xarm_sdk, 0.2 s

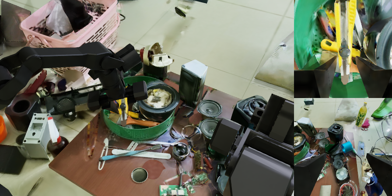R 350 -313 275, 75 0 -66, 0 -100 0, 85. L 453 116 40, 17 -15 -97, 57 -79 22, 39. Camera -63 -294 769, 59 37 -72, 53 -85 0
right.set_servo_cartesian([350.3, -312.8, 274.9, -179.9, -48.6, -0.1])
right.set_gripper_position(844)
left.set_servo_cartesian([453.0, 116.3, 40.3, 167.0, -2.8, 36.7])
left.set_gripper_position(388)

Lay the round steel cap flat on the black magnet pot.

right.set_servo_cartesian([350.5, -312.9, 275.0, -179.8, -48.6, -0.2])
left.set_servo_cartesian([442.9, 121.4, 84.4, 167.2, -2.6, 36.7])
left.set_gripper_position(418)
